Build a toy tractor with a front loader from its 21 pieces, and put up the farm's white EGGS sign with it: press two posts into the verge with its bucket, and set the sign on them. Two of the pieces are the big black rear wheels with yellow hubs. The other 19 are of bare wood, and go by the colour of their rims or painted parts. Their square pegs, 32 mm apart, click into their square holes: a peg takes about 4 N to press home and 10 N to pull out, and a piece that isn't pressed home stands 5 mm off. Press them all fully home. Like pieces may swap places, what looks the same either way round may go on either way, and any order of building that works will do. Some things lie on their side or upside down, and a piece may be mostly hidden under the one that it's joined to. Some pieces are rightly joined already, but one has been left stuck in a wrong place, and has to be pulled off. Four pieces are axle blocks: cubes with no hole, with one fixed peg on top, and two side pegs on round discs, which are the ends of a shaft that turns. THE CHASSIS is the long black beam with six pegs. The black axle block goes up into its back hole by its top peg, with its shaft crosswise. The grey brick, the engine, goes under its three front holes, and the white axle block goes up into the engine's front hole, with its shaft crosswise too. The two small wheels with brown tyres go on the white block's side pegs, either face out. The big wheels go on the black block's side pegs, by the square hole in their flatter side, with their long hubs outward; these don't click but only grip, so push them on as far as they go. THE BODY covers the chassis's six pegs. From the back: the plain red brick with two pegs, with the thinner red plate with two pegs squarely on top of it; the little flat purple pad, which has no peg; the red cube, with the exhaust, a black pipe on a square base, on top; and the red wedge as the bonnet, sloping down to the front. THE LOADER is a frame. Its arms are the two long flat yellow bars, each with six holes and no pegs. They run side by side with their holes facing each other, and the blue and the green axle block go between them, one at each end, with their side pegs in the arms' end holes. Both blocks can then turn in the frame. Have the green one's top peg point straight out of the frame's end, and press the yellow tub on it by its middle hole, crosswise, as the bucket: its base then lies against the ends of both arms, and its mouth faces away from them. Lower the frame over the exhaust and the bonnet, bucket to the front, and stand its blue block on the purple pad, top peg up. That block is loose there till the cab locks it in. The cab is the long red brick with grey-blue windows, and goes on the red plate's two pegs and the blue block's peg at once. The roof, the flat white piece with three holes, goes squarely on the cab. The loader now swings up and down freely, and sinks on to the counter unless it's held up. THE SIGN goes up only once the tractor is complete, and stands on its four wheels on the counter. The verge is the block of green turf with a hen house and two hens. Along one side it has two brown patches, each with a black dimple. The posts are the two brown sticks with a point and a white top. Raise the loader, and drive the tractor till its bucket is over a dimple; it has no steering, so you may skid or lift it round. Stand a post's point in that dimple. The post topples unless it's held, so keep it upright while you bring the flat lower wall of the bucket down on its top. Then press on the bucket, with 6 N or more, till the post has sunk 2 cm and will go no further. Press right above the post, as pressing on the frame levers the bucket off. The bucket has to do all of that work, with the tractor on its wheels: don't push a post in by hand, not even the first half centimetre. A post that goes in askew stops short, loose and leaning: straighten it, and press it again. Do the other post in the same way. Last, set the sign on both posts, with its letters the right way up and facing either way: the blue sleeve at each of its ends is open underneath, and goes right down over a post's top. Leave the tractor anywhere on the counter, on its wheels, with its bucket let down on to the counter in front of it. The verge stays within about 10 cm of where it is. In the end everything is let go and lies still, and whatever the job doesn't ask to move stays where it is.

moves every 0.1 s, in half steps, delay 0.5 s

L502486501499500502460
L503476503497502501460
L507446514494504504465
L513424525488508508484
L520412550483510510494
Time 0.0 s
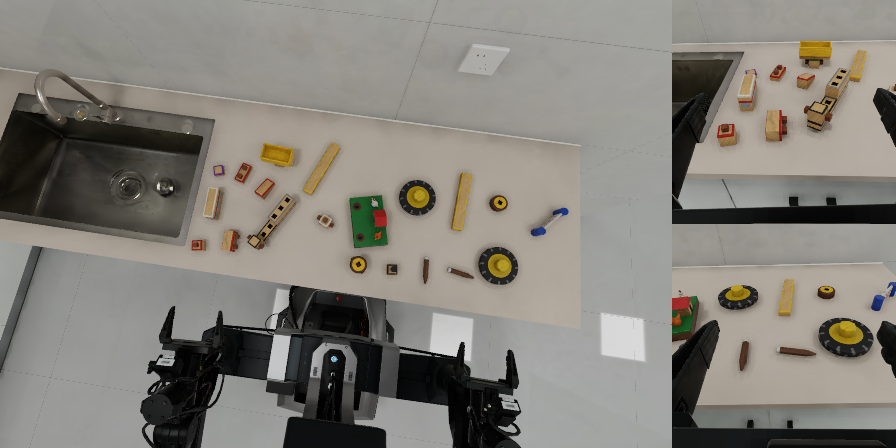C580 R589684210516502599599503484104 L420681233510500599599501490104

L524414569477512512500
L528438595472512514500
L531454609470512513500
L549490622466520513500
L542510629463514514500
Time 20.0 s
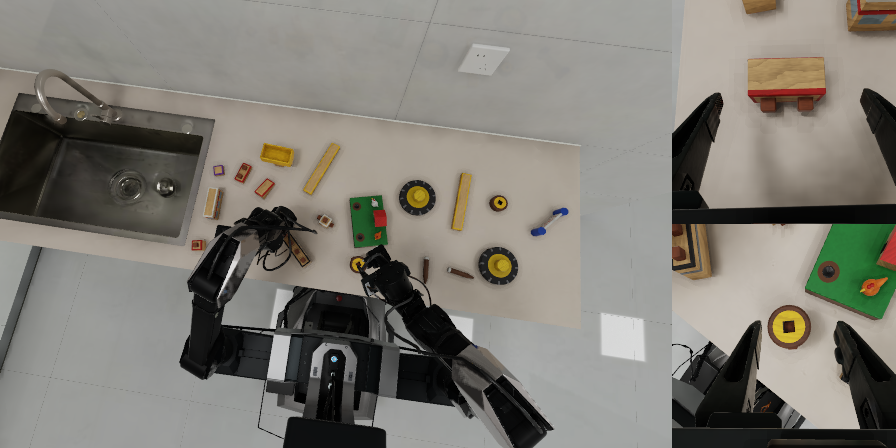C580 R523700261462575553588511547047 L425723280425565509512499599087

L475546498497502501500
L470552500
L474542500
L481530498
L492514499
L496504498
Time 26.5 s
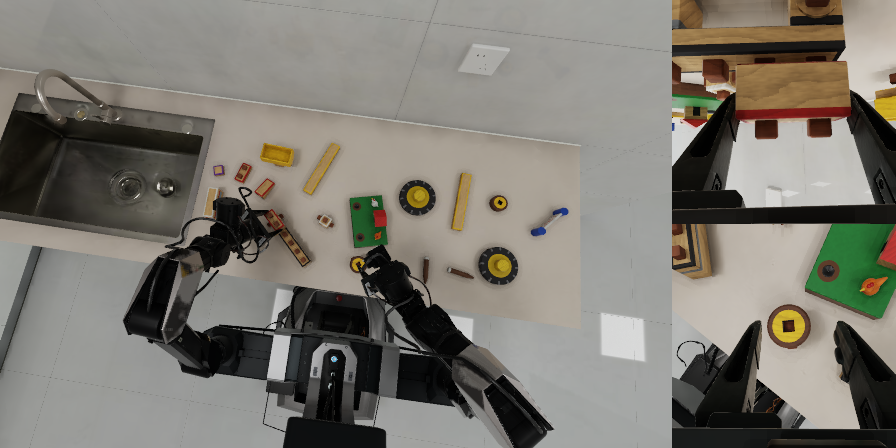C580 R523700261462575553588511547047 L456718294550577539440499580063

L487536484488498508490
L486540481487498510490
L486538481488498508490
L487536479488498508490
L489536480488498508490
L488536482488498508490
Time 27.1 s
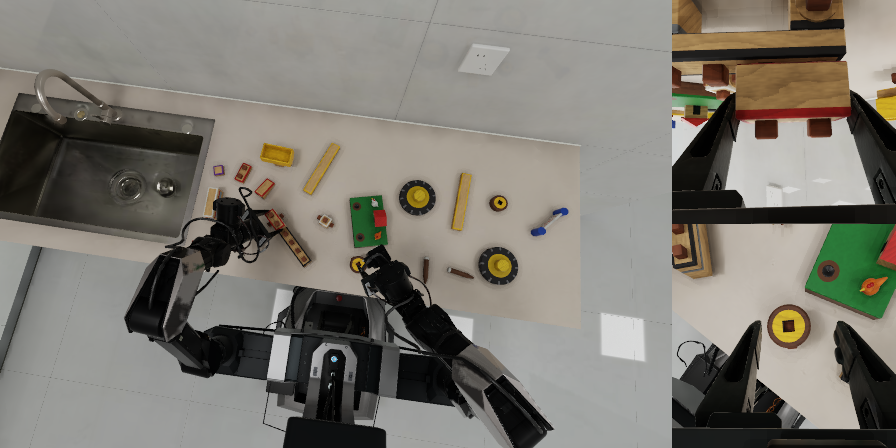C580 R523700261462575553588511547047 L457719294551576539440499580063

L492524488491498505490
L499510493497500503490
L500504496498500499490
L502496501501502498490
hold
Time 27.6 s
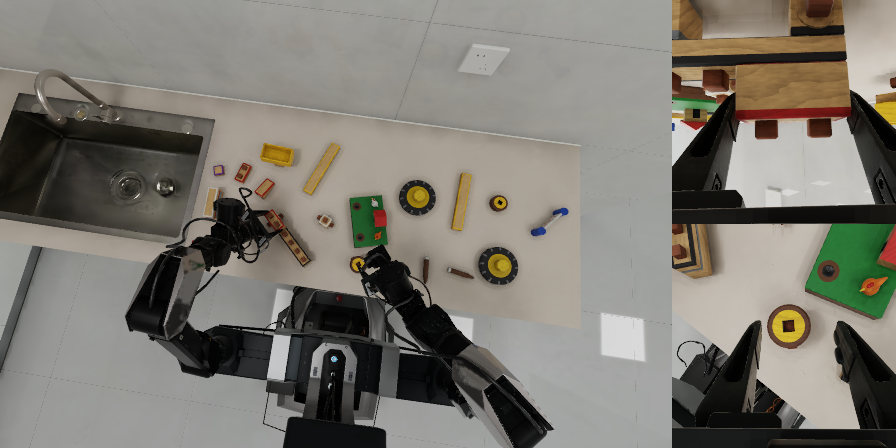C580 R523700261462575553588511547047 L456720294551577539440499580063

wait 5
L501502498500500500517
L501500498500500500517
L500500500500500500514
hold
hold
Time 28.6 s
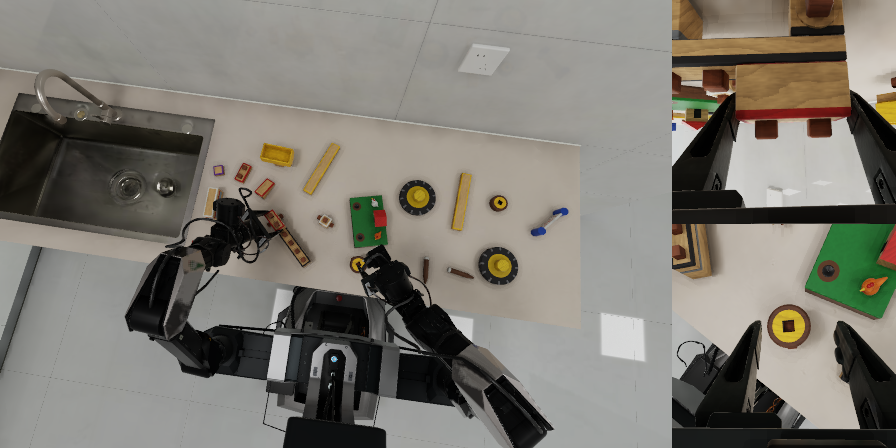C580 R523700261462575553588511547047 L456720294551577539440499580063

hold
hold
hold
hold
hold
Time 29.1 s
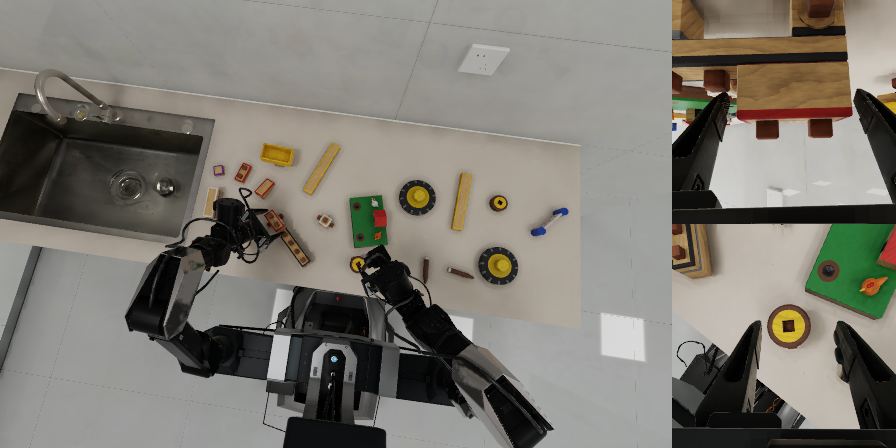C580 R523700261462576553588511547047 L456720294551577538440500580078

hold
L495486496
L492472494
L481450494511512509500
L475432498521526516500
L464440517534542528500
L459456534544556539500
L455476548544562543500
L453488552542562544500
L453500558539562545500
L452504560537562545500
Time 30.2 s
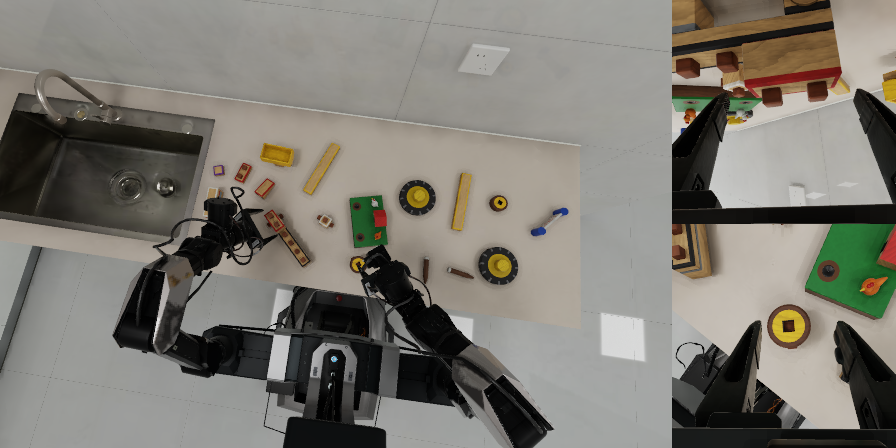C580 R523700261462576553588511547047 L452710292550578538459483590078

L455508563535564546500
L452512564532564547500
L456518566530564546500
L456522566530566546500
L457526564528566547500
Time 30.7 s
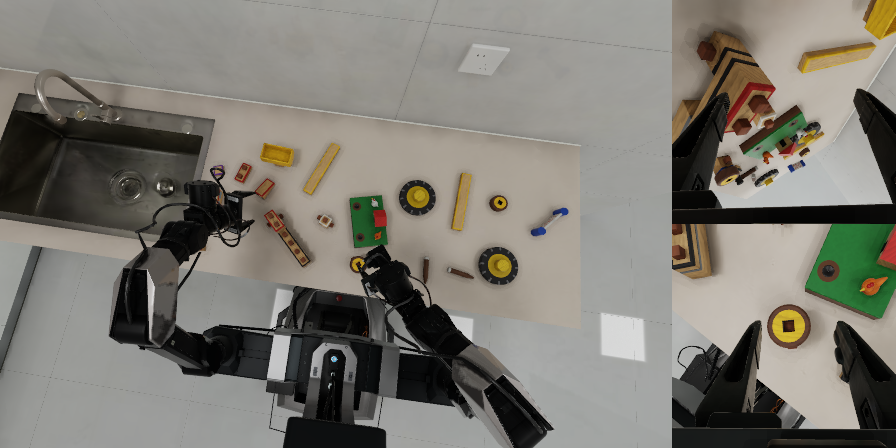C580 R523700261462576553588511547047 L442707304541581542529445578078

L457530564527566549500
L464536563525568548500
L467540560521568546500
L474544550517558540500
L481544540513548534500
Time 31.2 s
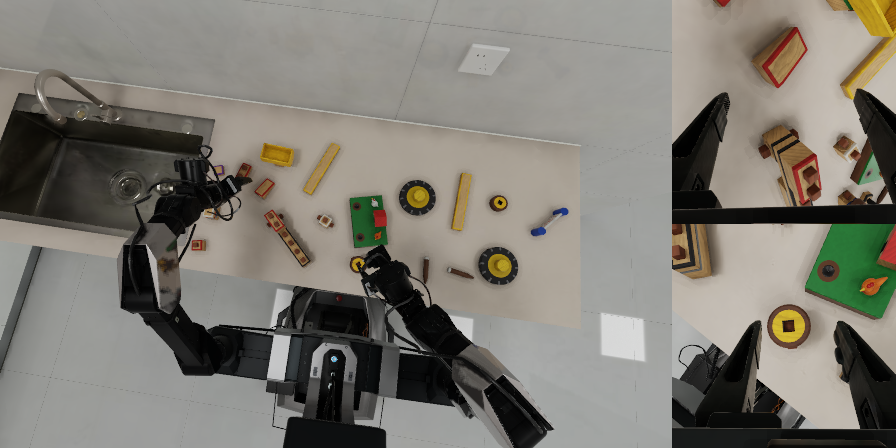C580 R523700261462576553588511547047 L431711319532584544586455524078

L490534524509532524500
L496524514505518513500
L499512506504508506500
L500504504
hold
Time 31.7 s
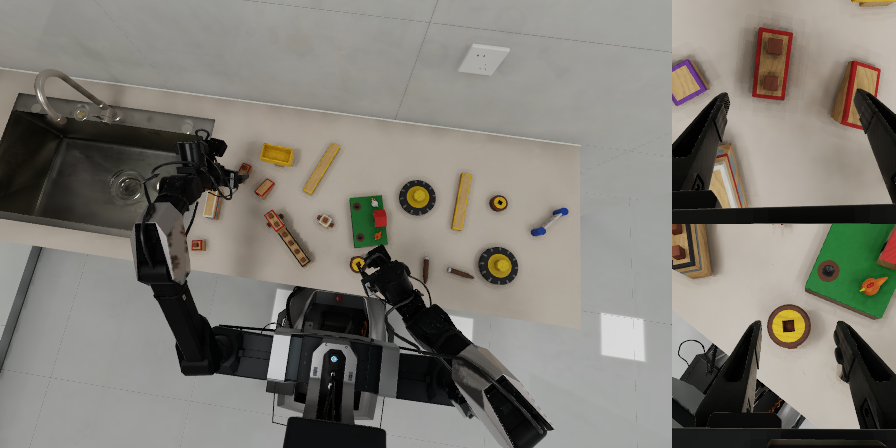C580 R523700261462576553588511547047 L424720332524586544593493464078

hold
hold
L502520505499500502477
L505538509497500501477
L510558513498500499487
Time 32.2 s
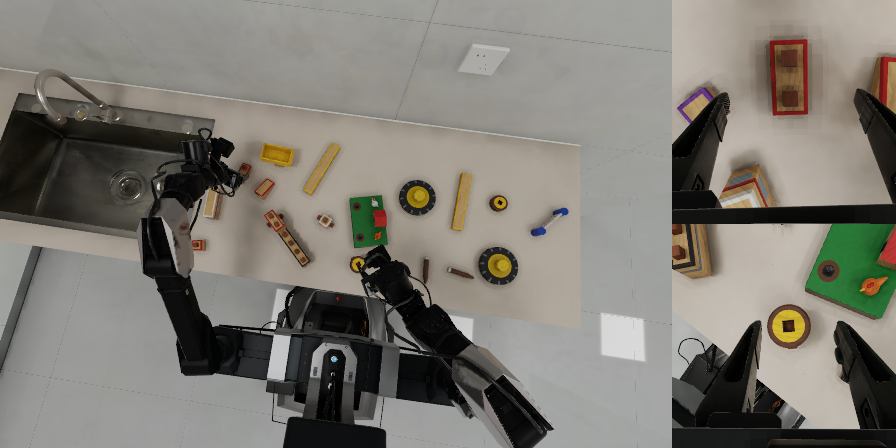C580 R523700261462576553588511547047 L423723334522586545590499457078

L513564516
L510550511
L507538505
L503516503
L501504503
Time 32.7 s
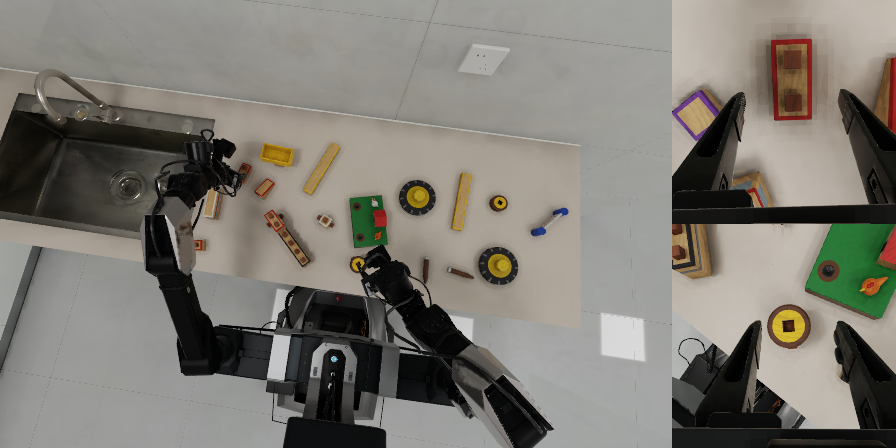C580 R523700261462576553588511547047 L424729336522587545590500457056

hold
hold
hold
hold
L502500501500498500460
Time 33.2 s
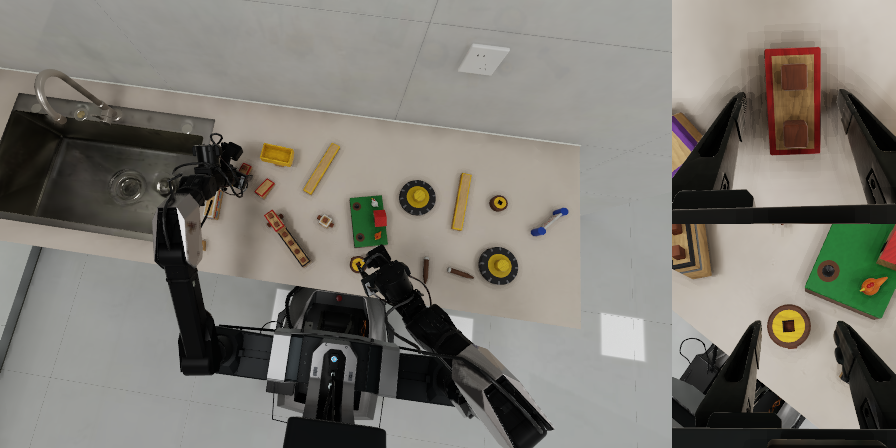C580 R523700261462576553588511547047 L425736337522587545590500457056

L502500501498500499460
L503500499500500500460
L500502500500500500470
L500500500500500500470
L500500500500500500470
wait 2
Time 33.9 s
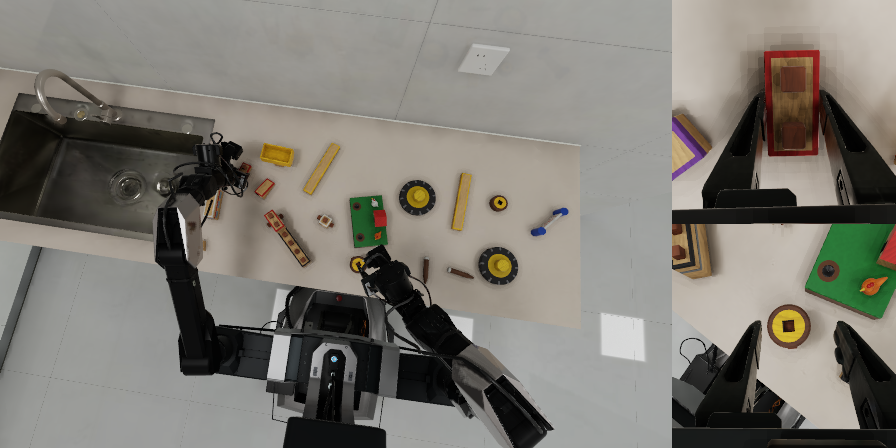C580 R523700261462576553588511547047 L425736338522587545590500457031

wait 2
R493504501503492497500 L500484500
R487508505506486496500 L500470500
R468516512512472492500 L505442493494490499490
R458526517519458486500 L508414491491482500490
R445534522528444482500 L531402468488466502490
R435536524534436478500 L548408445484452502490
R434538526538434477500 L566422418483450504490
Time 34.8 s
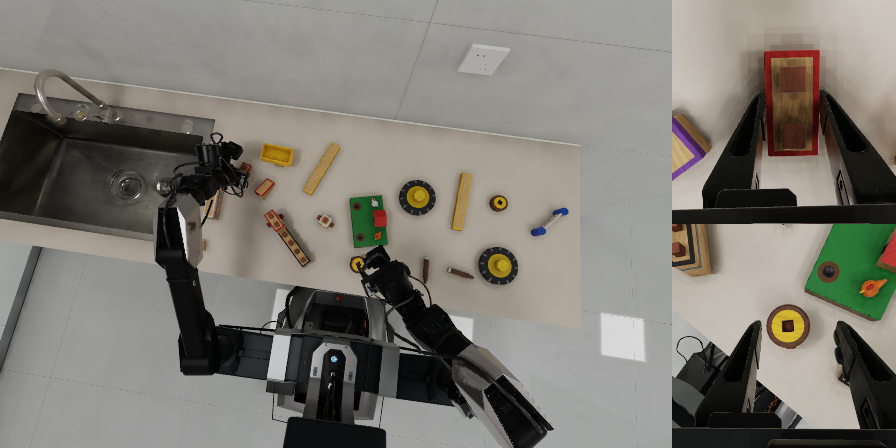C580 R522700261460574554585509551047 L425735337522587543590499457031

R433536530541436481500 L571434411487452505490
R435536528545438482500 L573446403494450508490
R434536526547438481500 L574454401500450511490
R434536526549438482500 L576466396504452511490
R433534528551440483500 L575476398510452511490
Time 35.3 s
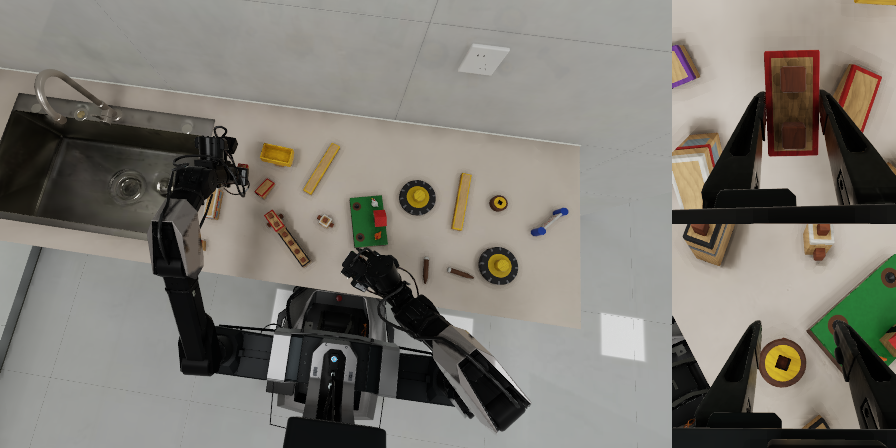C580 R510706266447569549548477584047 L432716327506593537600496493031

R435536528552444486500 L564496412515458511490
R434538526552446486500 L554514426518464510490
R442534523544456489500 L531524455513476506490
R448530519536466492500 L514526478507490503490
R463520514526478496500 L502514496504494502490
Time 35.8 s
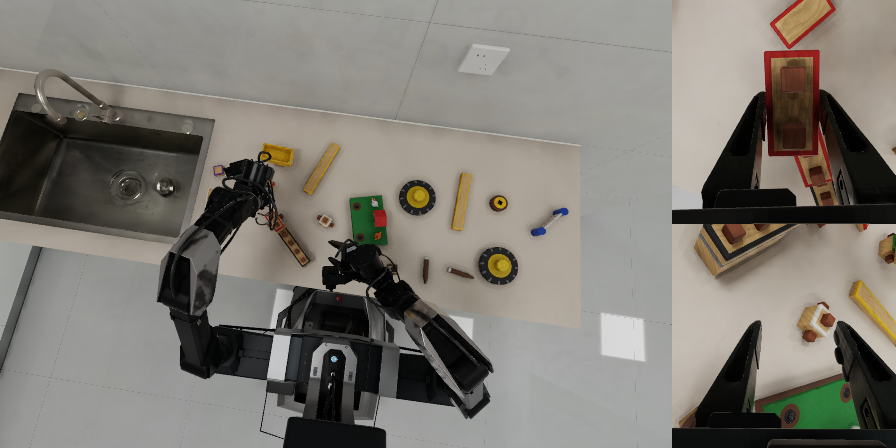C580 R495712273431558543492435576047 L449707303482592535591502542031

R472514510516486498500 L499506497
R485508504507492499500
R490502502
R494500499
R496500500
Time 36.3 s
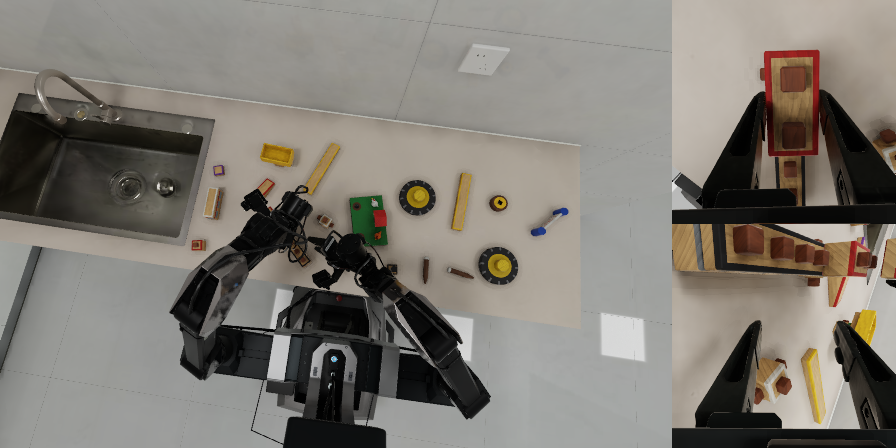C580 R483719277422551537464416540047 L456710293471587539581501559031

R496500500
R496500500
R496502498
hold
hold
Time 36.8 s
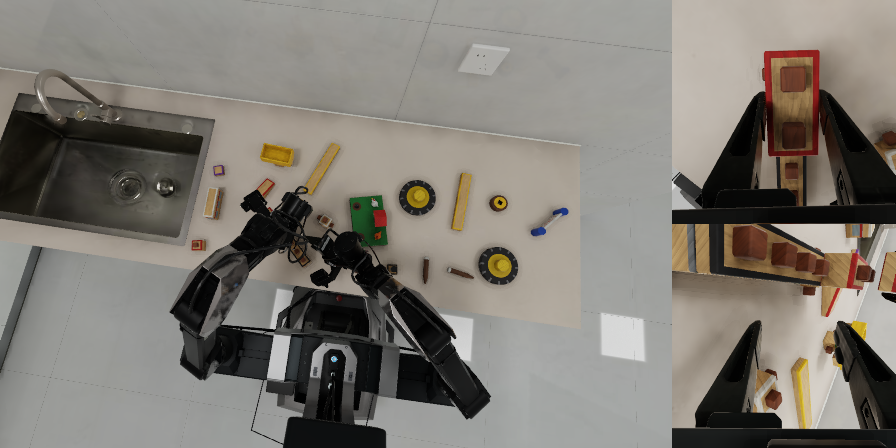C580 R482719278421550536463414536047 L456710293471587539580501559031

hold
hold
L499508502
L501516503503500499490
L501512503
L498506499
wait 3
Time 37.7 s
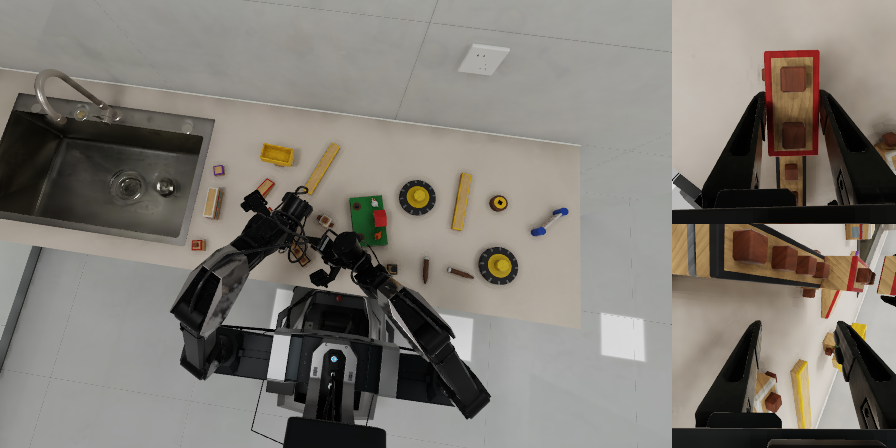C580 R481719278421550536462414536047 L456712294471587540580500559031

L500502500
L500506500
L500508500
L500506500
L498508499
L500510500
L500506500
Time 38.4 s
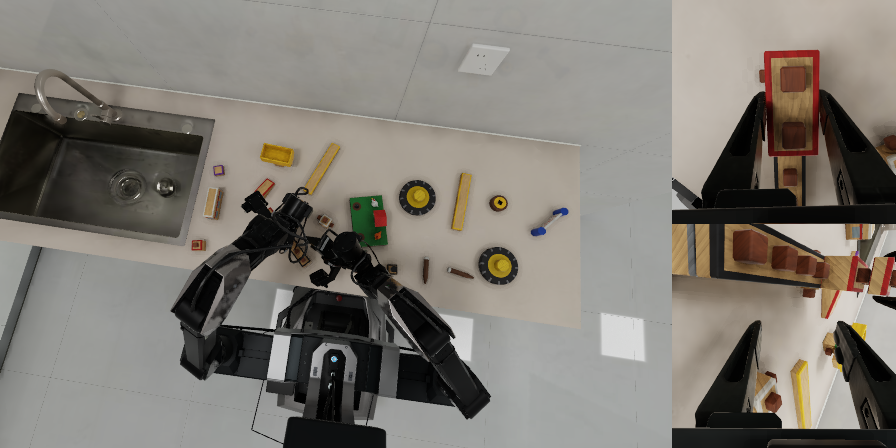C580 R481719278421550536462415536047 L456713293471587540580500559031

hold
hold
hold
L502514496498500499490
L501524494496500498490
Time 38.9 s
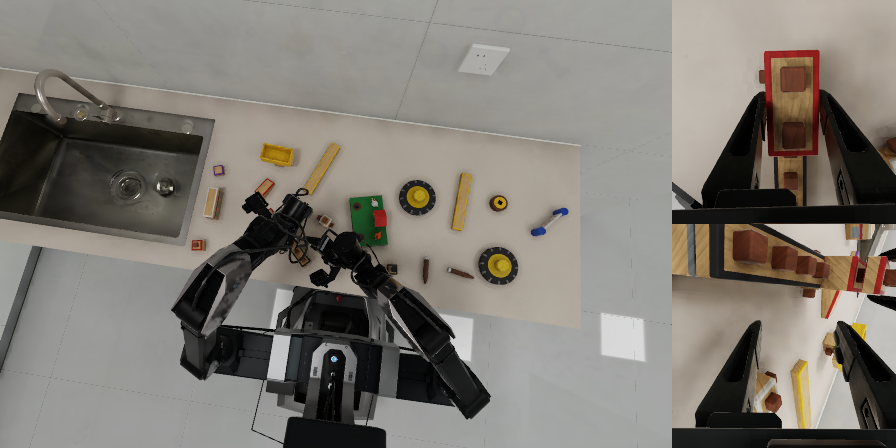C580 R481719278421550536462415536047 L456714293471587540580500559031

L501526492494500499490
L500530489489500500490
L502532486487500499490
L503534484487500499490
L500532485489502500490
L501534483487502501490
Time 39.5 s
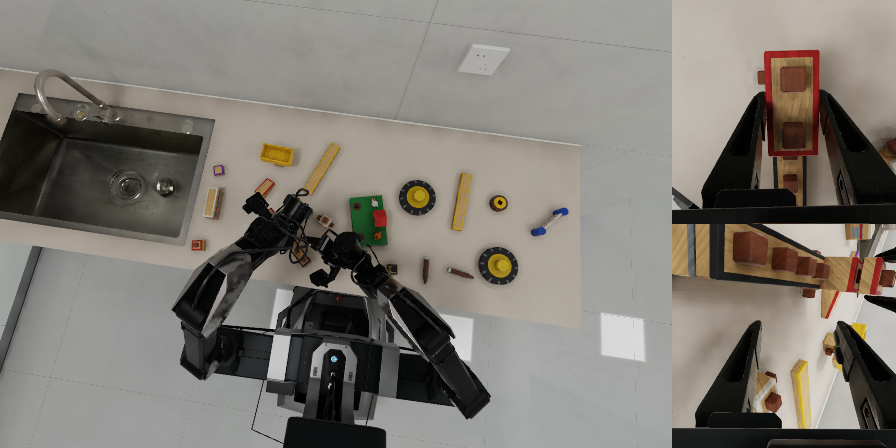C580 R481719278421550536462415536047 L456715294471586541580499559031

L501534483487500501490
L500532485489500500490
L500522491493500501490
L498510495497500501490
L498504499499500502490
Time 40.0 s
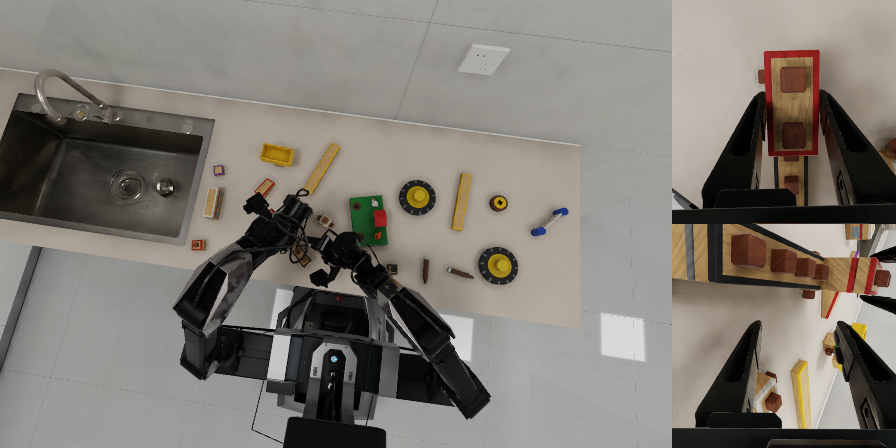C580 R481719278421550536462415536047 L456716293472587540580499559031

L497498501501500503490
hold
hold
hold
hold
L497500501502500501517
L497500501500500500517
L498500499500500500515
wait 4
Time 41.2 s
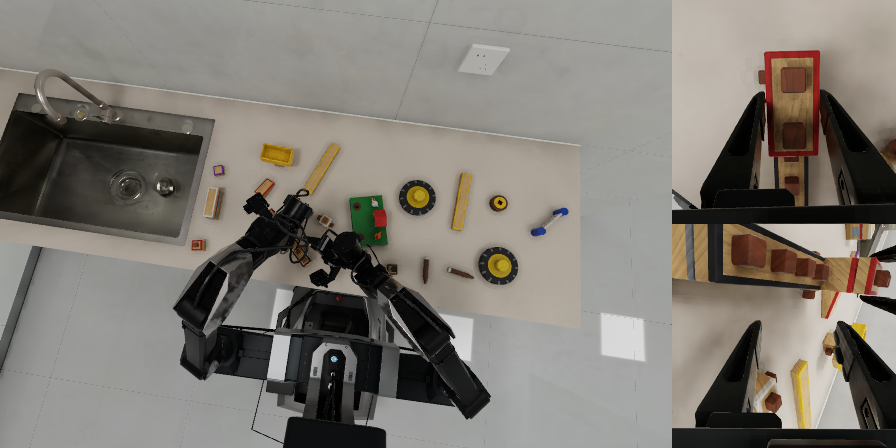C580 R481719278421550536462415536047 L456716293471587540580500559044

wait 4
L503488497
L505474493
L508452492498502499500
L509434493
L484442517496508494500
L457460538492516492500
L416482568494516493500
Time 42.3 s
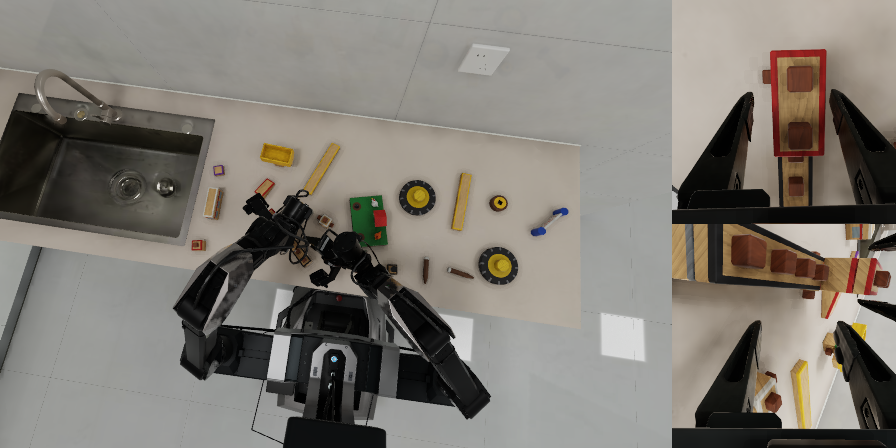C580 R481719278421550536462415536047 L455715292470587539580501559047

L395496581496516494500
L387510588499514493500
L386518590501514494500
L388532591503516497500
L388538591504516500500
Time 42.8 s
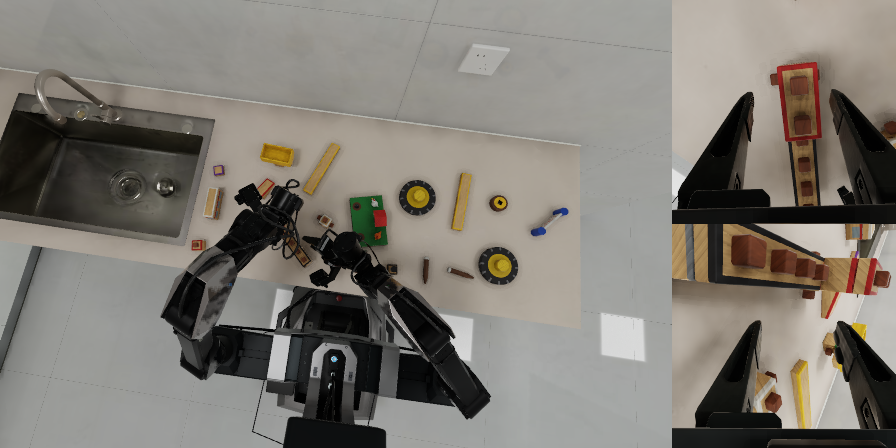C580 R481719278421550536462415536047 L450705298477590537587502548047

L394546587506516501500
L397552586508518501500
L417558571507516503500
L433558558507512503500
L462546536504510502500
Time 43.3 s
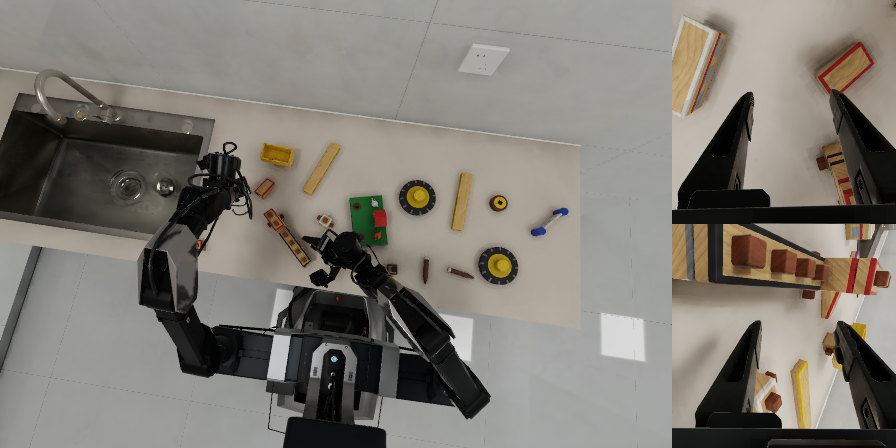C580 R481719278421550536462415536047 L424709319487590541595499531047

L482534521504506502500
L493518510
L498506504
hold
hold
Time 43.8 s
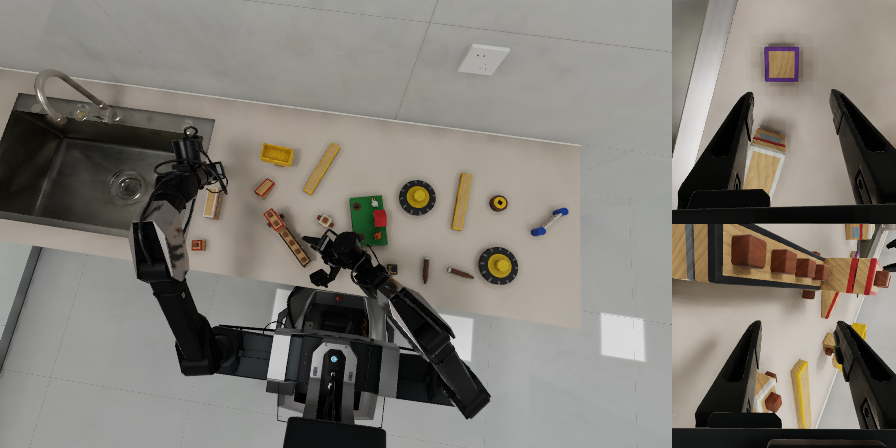C580 R481719278421550536462415536047 L406721335491587548598500518047

hold
hold
L500518504498502499509
L499536508498500499509
L497558512497500501505
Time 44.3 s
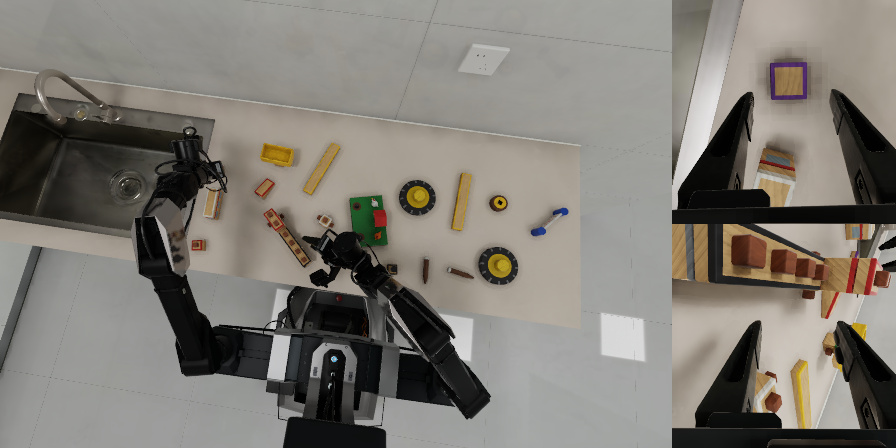C580 R481719278421550536462415536047 L405723337492586550599500517047

L496564514
L497552512
L497538507
L498516505
L497504503
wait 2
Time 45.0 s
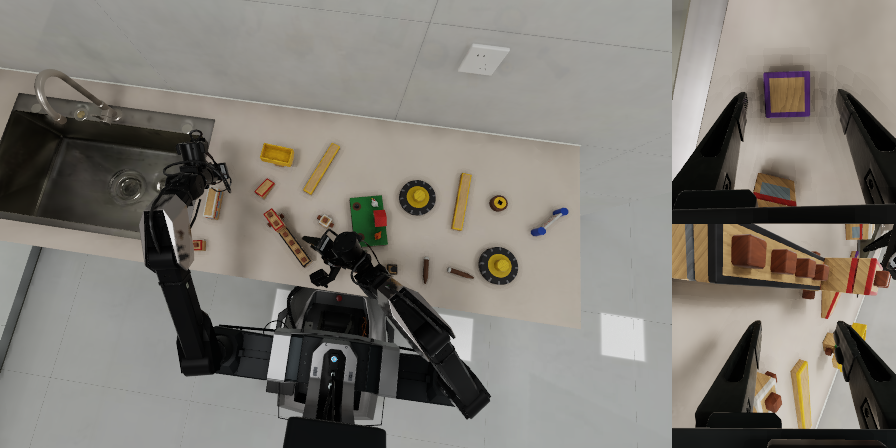C580 R481719278421550536462415536047 L405734339492587548599500516055

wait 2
L497500501500500500460
L499502502500500500460
L500502500500500500460
L501502498500500500470
L500502500500500500470
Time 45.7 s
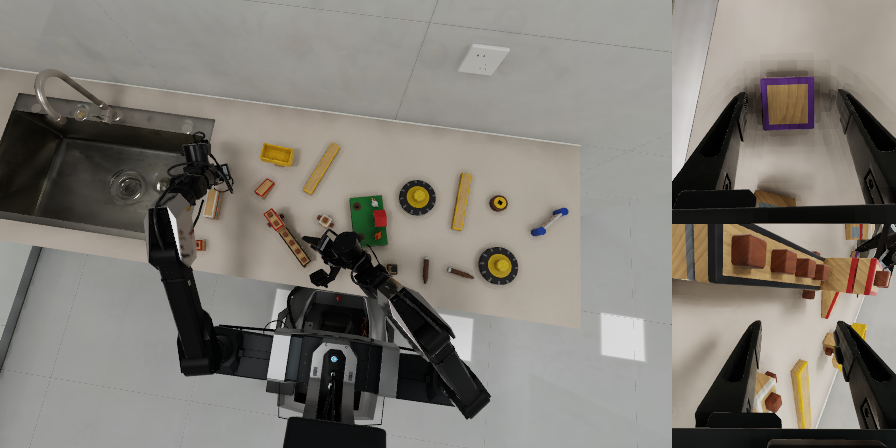C580 R481719278421550536462415536047 L405736340492587548599500516055

L500500500500500500470
hold
hold
hold
hold
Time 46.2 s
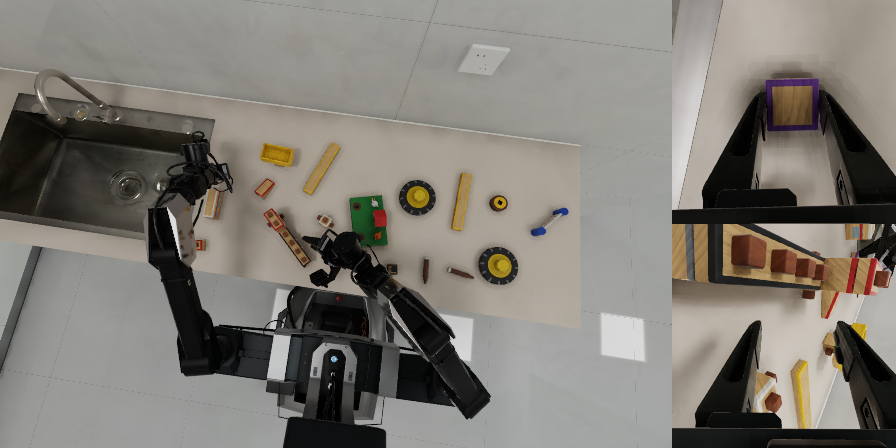C580 R481719278421550536462415536047 L405736340492587549599500516031

R511494496501504498500 L500488500
R524490491499506497500 L500474500
R552478477496512489500 L503450497498496499490
R573458473496518483500 L508426497499494497490
R594442460496522479500 L530410480498488495490
R609436456496526474500 L551412457493484495490
R617434453495528472500 L581420435493484497490
R615432452497528472500 L595428423494484499490
R599440458497522477500 L599438412494484499490
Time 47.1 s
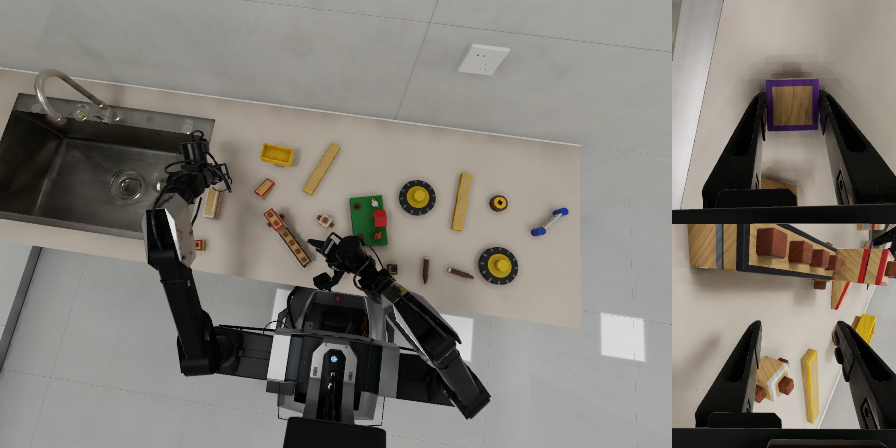C580 R489718274428557539458419540047 L405730338492589546598500518031

R583448464497516481500 L599444412496484500490
R558462477499512487500 L598450410497486503490
R540476483501508492500 L601454409498486504490
R521488492 L602458407500486504490
R511498496 L602462407502488505490
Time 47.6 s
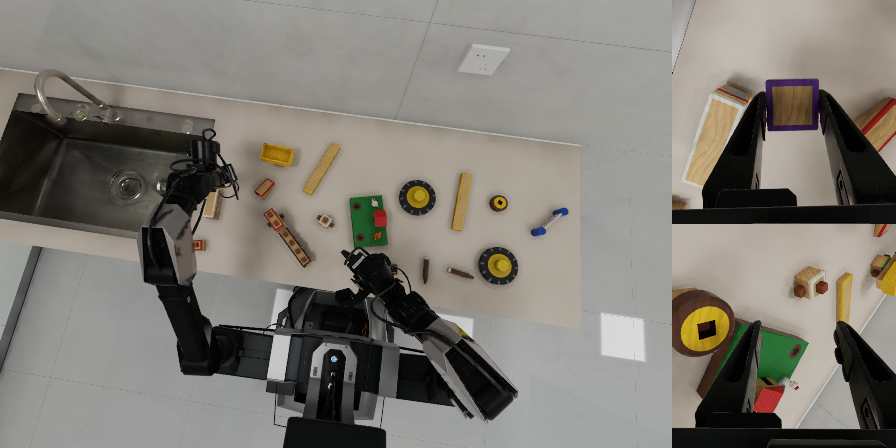C580 R514706264453573549450432554047 L421713323487591539594498535031

R506500501 L602472407506490507490
R505500498 L602480407508488506490
R505500498 L587498420508492506490
R504500500 L572510435510494507490
L539530460507494505490
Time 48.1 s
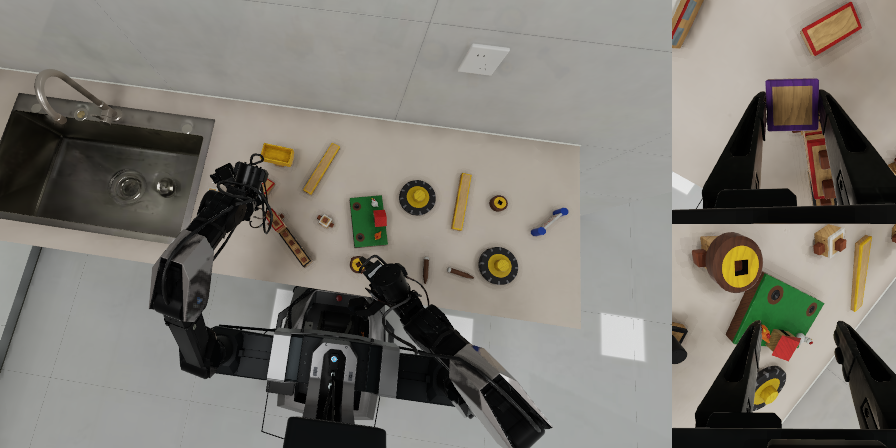C580 R522701260461576552449435557047 L444703301478591535586501551031

L520542480503498503490
L503540493
L500526496
L499512497
L500504500
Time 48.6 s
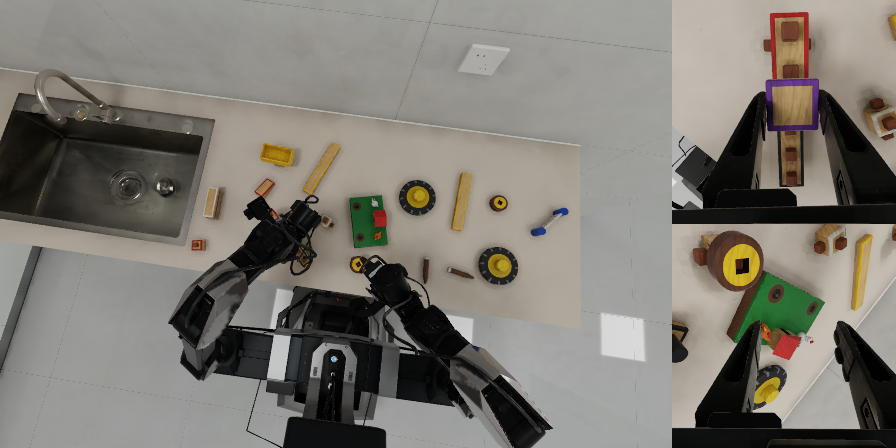C580 R523701260461576552449436557047 L463703284471587539581500559031

hold
hold
hold
L503504499499500497490
L504506500498500495490
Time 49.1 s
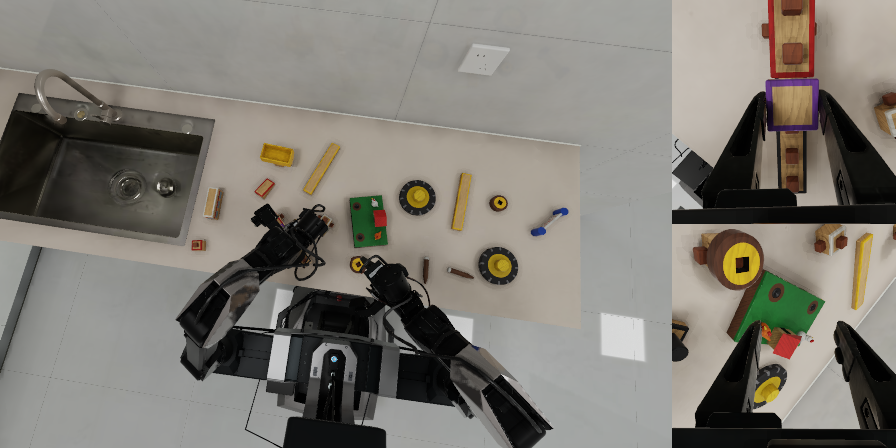C580 R523701260462576552449436557047 L463709284470587539580501560031

L503510499
L503512499
L501508498
L501504498
hold
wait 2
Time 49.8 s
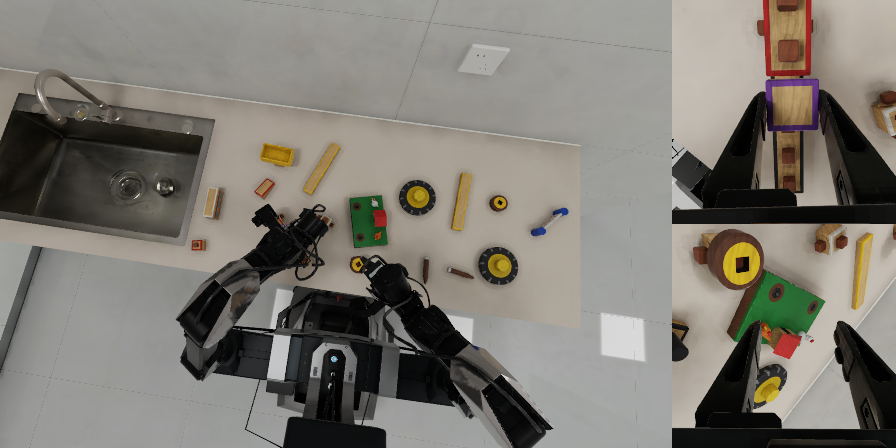C580 R523701260462576552449436557047 L464710284471587539580500560031

L499500497
L498506499
L497512501
L499518502
L497520501
L498522499
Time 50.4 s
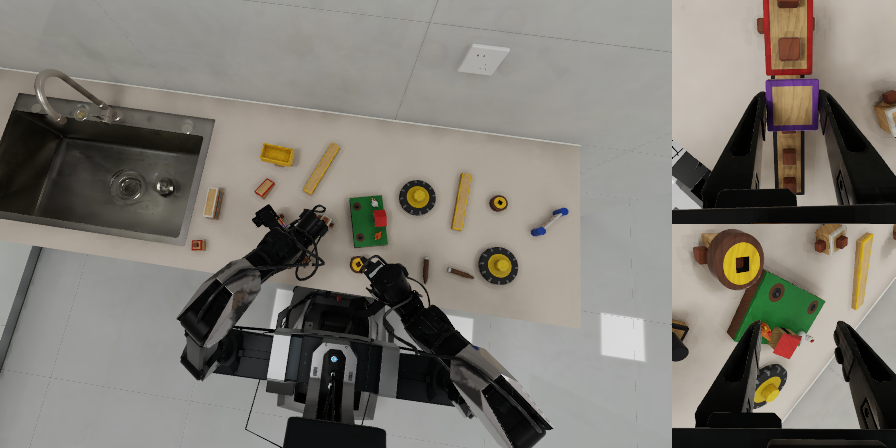C580 R523701260462576552449436557047 L464711284471588539580500560031

L498522499
L498522499
L498520499
L498520499
L498520499
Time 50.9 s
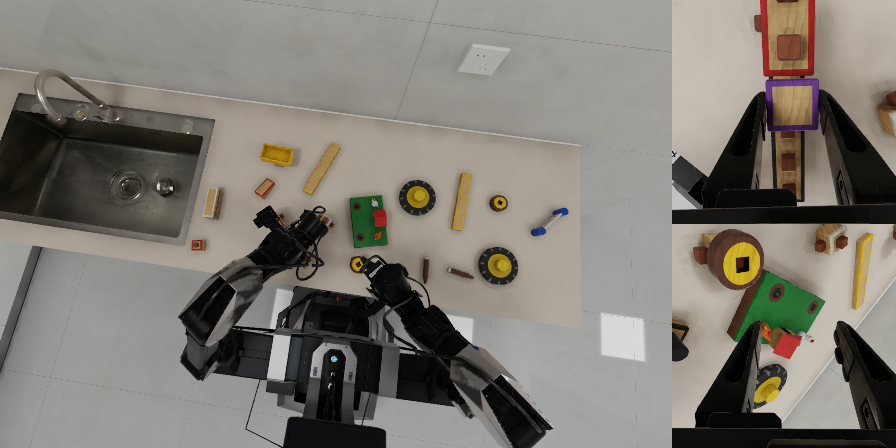C580 R523701260462576552449436557047 L464714284472588539580499560031

L496514498
L498508499
L497502501
hold
hold
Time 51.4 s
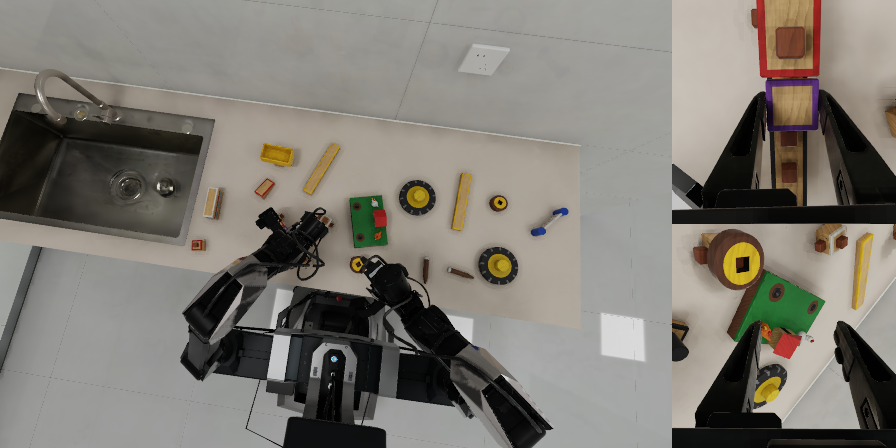C580 R523701260462576552449436557047 L464719284472588539580499560031

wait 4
L500502500
L500506500
L500508500
L500510500
L500508500
L500508500
L500506500
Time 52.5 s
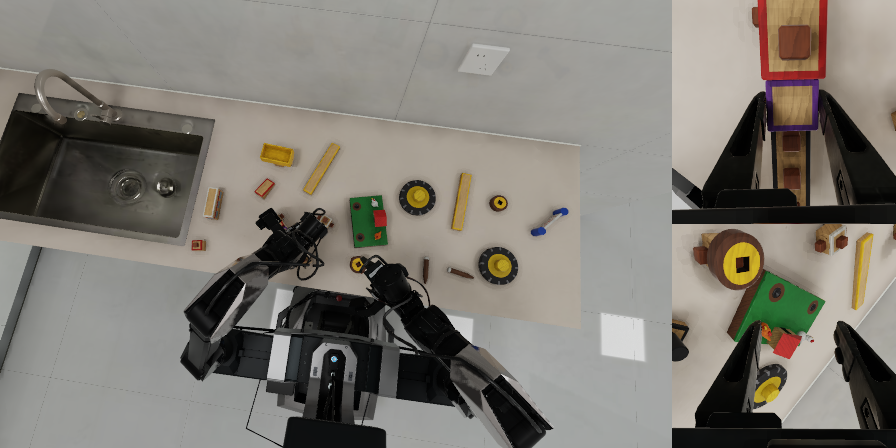C580 R523701260462576552449436557047 L464720284472588539580499560031

hold
hold
hold
L501510498
L500518496503500503490
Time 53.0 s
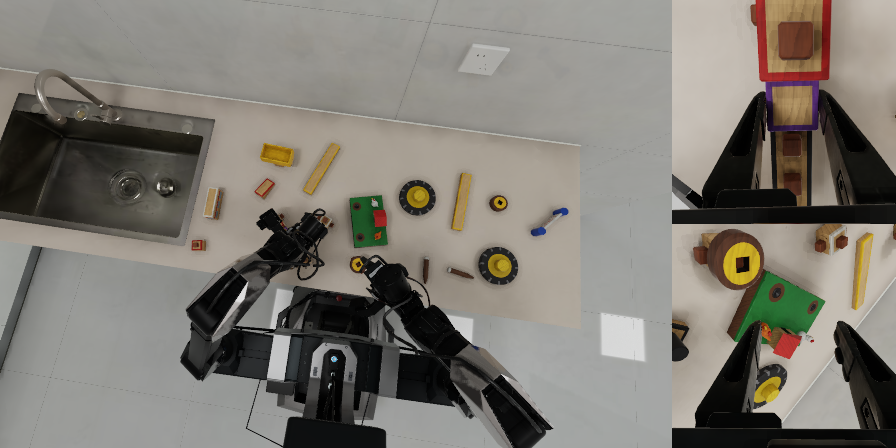C580 R523701260462576552449436557047 L463722284472588539580500560031

L501520494501500503490
L501520492
L500516491496500500490
L500518491494500499490
L500520491493500501490
L500520489491500500490
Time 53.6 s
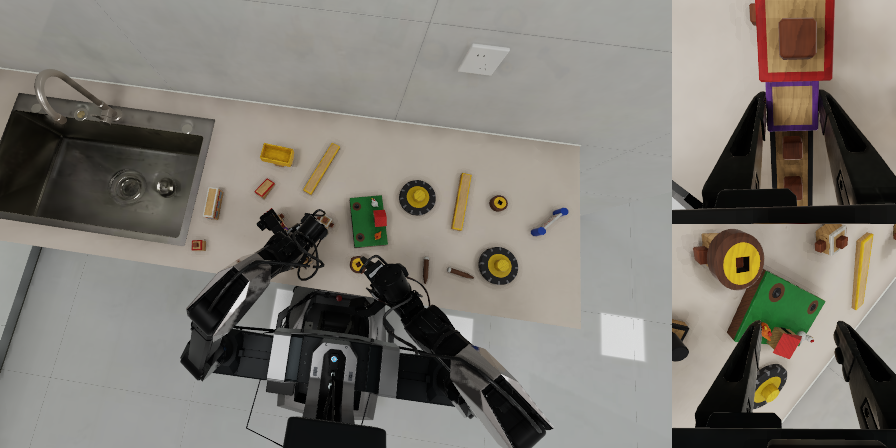C580 R523701260462576552449436557047 L463724284471587540581499559031

L500520489491500500490
L500520489494500499490
L501514494496500500490
L501506498500500500490
L500504500
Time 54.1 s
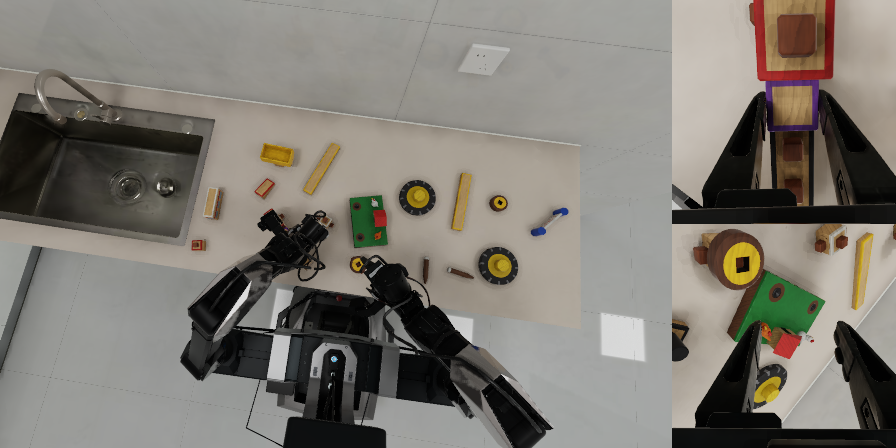C580 R523701260462576552449436557047 L463723284471587540581499559031

L499500502502498501490
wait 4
L500502500500500500518
L501502498500500500518
L500500500500500500515
L500498500
hold
hold
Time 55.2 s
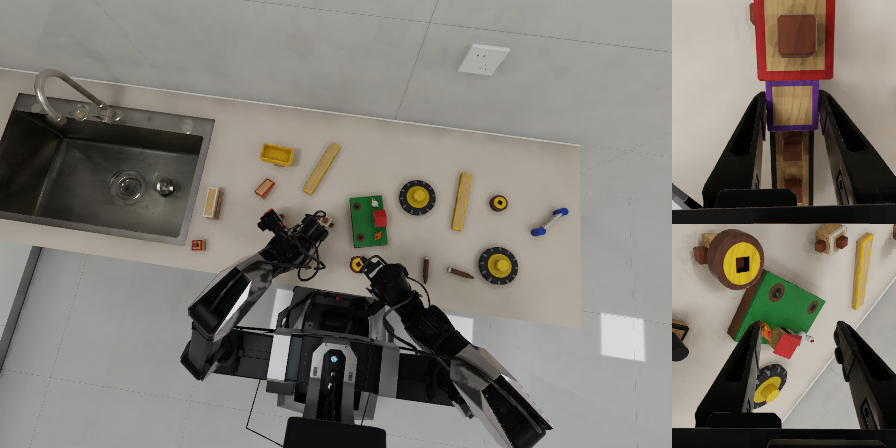C580 R523701260462576552449436557047 L463724284471587540580499559031

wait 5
L503486497
L505474493
L507442488501496498500
L510416482500492496500
L486406483497480492500
L457408483495470491500
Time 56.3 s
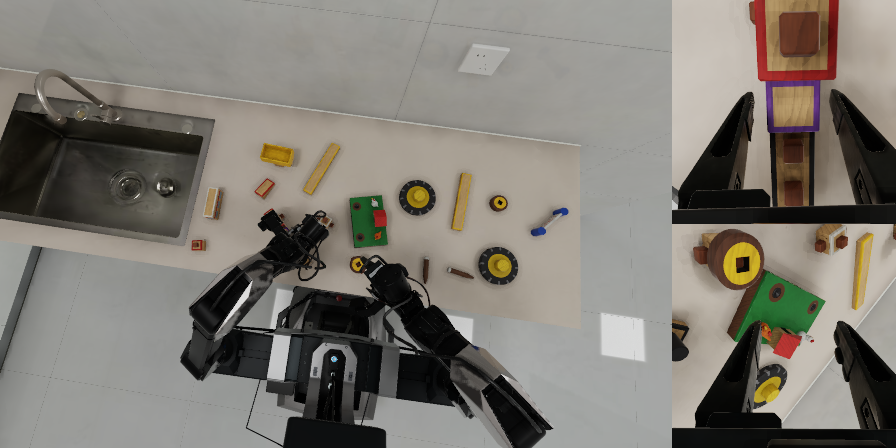C580 R523701260462576552449436557047 L463724283470587539580501560046

L416428487491462490500
L390444491493456486500
L372466494493454486500
L367482494492456488500
L365500495492456488500
